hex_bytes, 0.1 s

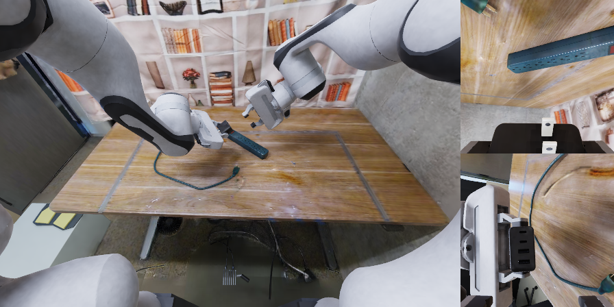R 69 405 559, -80 53 -28, 50 85 18, 55. L -40 443 549, 84 40 36, -40 0 92, 53. Camera 628, -1 73 69, 100 2 0

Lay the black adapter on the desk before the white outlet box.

8008017C280080080000E84385179B7DE82F7E5D7C
